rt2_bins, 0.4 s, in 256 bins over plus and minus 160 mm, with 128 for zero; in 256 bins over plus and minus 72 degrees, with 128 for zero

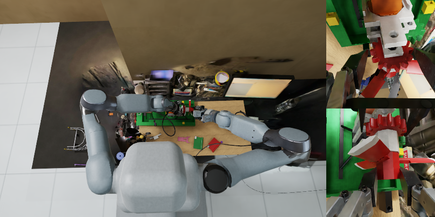R 411 -228 271, 45 48 -75, 87 -3 49, 28. L 411 -170 277, 11 -58 -81, 99 -3 15, 61. Camera 60 -28 1460, 29 0 -96, -3 -100 -1

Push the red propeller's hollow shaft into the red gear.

0 128 128 128 128 128 128 128 128 129 128 128 128 128 46
